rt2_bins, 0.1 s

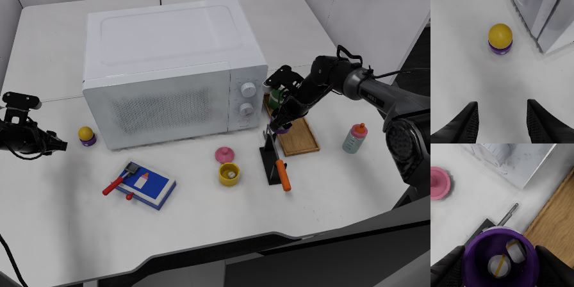R 377 -240 143, 29 21 -93, 59 -80 0, 56. L 407 337 150, 48 -21 -85, -40 -92 0, 39. Camera -142 37 796, 58 -12 -80, -19 -98 0

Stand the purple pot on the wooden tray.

0 133 123 125 129 127 129 124 128 128 128 128 128 128 154
